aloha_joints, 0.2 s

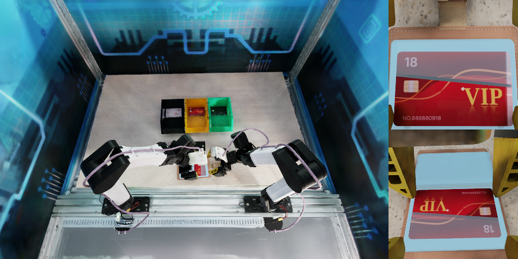R joints 28 88 22 10 -53 -48, 175 -63 37, -7 87 -49, 100 7 -2, 71. L joints -52 93 43 -13 17 30, 170 6 21, 3 -51 -86, -100 -6 0, 84. Camera -166 0 942, 50 1 -86, 0 -100 -1
[-0.912, 1.616, 0.742, -0.234, 0.300, 0.519, 0.91, 0.481, 1.533, 0.387, 0.180, -0.928, -0.835, 0.76]

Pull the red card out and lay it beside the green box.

[-0.912, 1.616, 0.742, -0.234, 0.300, 0.519, 0.85, 0.484, 1.544, 0.384, 0.199, -0.930, -0.834, 0.77]
